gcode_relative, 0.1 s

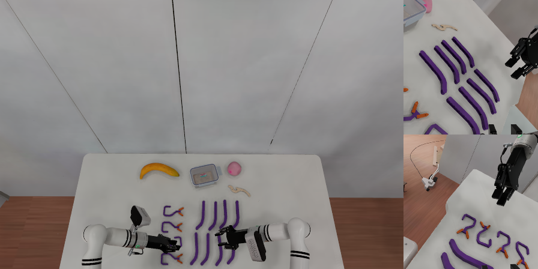R 287 -110 150, 2 78 -62, 87 30 40, 35. L 265 67 159, -1 -77 -64, -68 -47 57, 26. Camera 67 -22 1351, 50 -1 -87, -1 -100 1

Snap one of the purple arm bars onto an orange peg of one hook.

T1 G91 G1 X0.6 Y-6.0 Z-10.0 A-6.4 B-2.7 C7.3 S33.6
T2 G91 G1 X2.2 Y-0.2 Z-12.1 A6.6 B3.4 C5.4 S25.6
